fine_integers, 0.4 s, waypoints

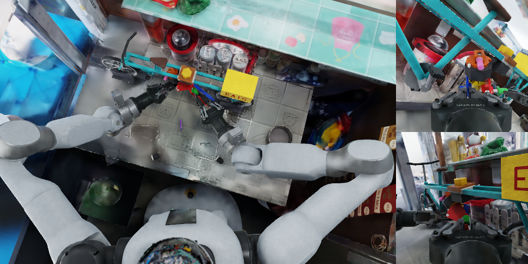R 486 -61 132, 85 49 -19, 47 -87 -13, 12. L 550 6 96, 49 -87 -11, -70 -46 54, 4. Camera 160 -41 1182, 17 -1 -98, -6 -100 0
48586,-6088,13196,-21126,-4055,-16799,1170,54965,607,9601,17616,-4318,11100,440

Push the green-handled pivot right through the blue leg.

49264,-5662,12722,-21050,-4172,-16779,0,54975,579,9623,17671,-4403,11111,0
